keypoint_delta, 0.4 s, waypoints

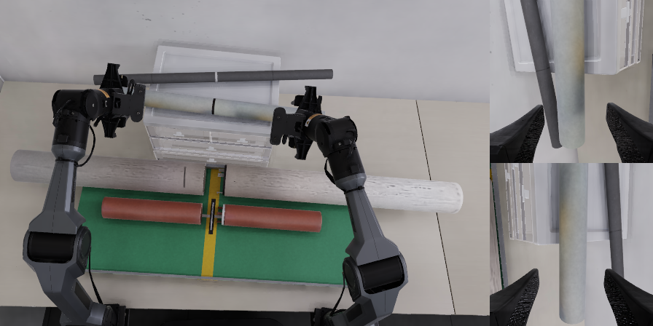R 165 813 464, -19 79 59, 8 -58 81, 68. L -240 821 508, 16 81 57, -9 58 -81, 66. Camera 1124, 5 92 39, 100 -6 0

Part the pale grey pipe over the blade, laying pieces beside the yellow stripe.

R504554541500503497500497505 L502546539497497506496502498
